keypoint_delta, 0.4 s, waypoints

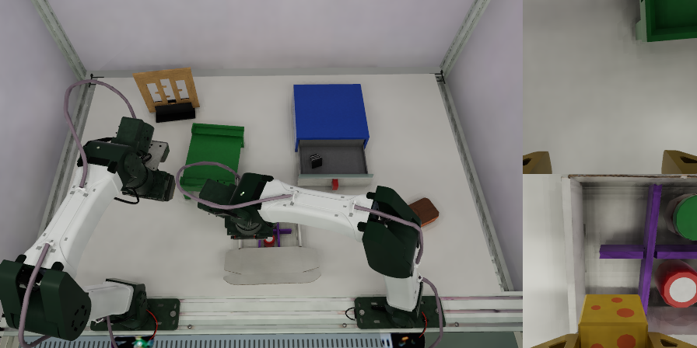R -36 856 338, -2 98 18, 100 2 2, 26. L -253 801 416, 5 97 26, 99 0 -17, 47. Camera 954, -1 87 50, 100 1 0

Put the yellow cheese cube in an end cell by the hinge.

R501512501509500499498499497 L499500499507499501498500502
